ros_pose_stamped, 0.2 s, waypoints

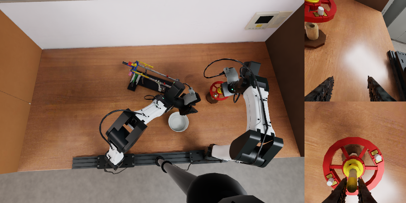R 336 -340 184, 36 2 -93, 21 -98 6, 12. L 249 -186 135, -15 -87 -48, -94 -3 35, 40. Camera 29 56 949, 31 -2 -95, -5 -100 0
right_pose: {position: {x: 0.3362, y: -0.3400, z: 0.1836}, orientation: {x: 0.977, y: 0.108, z: 0.183, w: 0.010}}
right_gripper: {position: 0.0116}
left_pose: {position: {x: 0.2486, y: -0.1859, z: 0.1354}, orientation: {x: 0.674, y: -0.533, z: 0.242, w: 0.451}}
left_gripper: {position: 0.0400}

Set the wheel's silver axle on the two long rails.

right_pose: {position: {x: 0.3359, y: -0.3397, z: 0.1900}, orientation: {x: 0.977, y: 0.108, z: 0.183, w: 0.011}}
right_gripper: {position: 0.0000}
left_pose: {position: {x: 0.2593, y: -0.1815, z: 0.1460}, orientation: {x: 0.680, y: -0.528, z: 0.254, w: 0.440}}
left_gripper: {position: 0.0398}
